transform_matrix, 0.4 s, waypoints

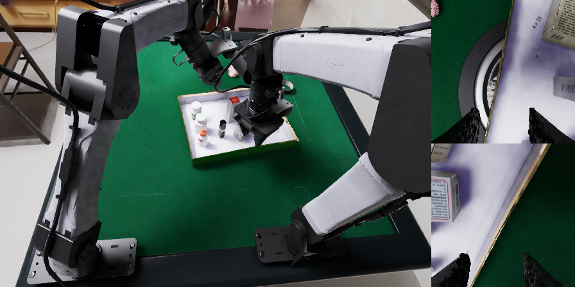R 245 -151 91, -4 -5 -100, -82 -57 7, 44. L 450 -68 104, 11 -44 -89, -94 -34 5, 39. Camera -69 3 557, 54 -10 -84, -9 -99 7
right matrix: 0.573 -0.818 -0.043 0.245 -0.819 -0.571 -0.053 -0.151 0.018 0.066 -0.998 0.091; gripper: 0.044
left matrix: 0.325 -0.939 0.113 0.450 -0.833 -0.340 -0.436 -0.068 0.448 0.048 -0.893 0.104; gripper: 0.039

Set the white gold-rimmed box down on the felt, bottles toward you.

right matrix: 0.160 -0.987 -0.007 0.236 -0.987 -0.160 0.008 -0.129 -0.009 0.005 -1.000 0.094
left matrix: 0.152 -0.986 0.072 0.464 -0.842 -0.167 -0.512 -0.099 0.517 0.017 -0.856 0.092; gripper: 0.041
